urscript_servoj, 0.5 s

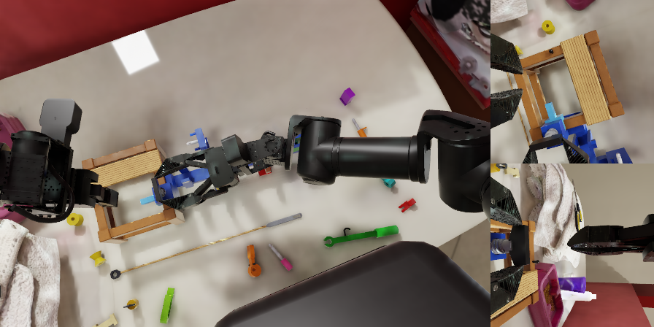R joints -41 -27 87 -75 -40 -22 25, 351 155 191, 5 98 -18, 100 -5 0, 49. L joints -81 62 -90 -103 146 66 64, 354 260 239, 0 0 -100, -34 -94 0, 21. Camera 168 29 942, 23 -8 -97, -33 -94 0
servoj([-0.7233, -0.4642, 1.5188, -1.3065, -0.7002, -0.3893, 0.4439]) # right
rq_move(122) # right
servoj([-1.4061, 1.0871, -1.5692, -1.8012, 2.5534, 1.1457, 1.1197]) # left
rq_move(200) # left

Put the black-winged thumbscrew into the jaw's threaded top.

servoj([-0.7154, -0.4483, 1.5167, -1.2705, -0.6975, -0.4101, 0.4542]) # right
rq_move(238) # right
rq_move(202) # left
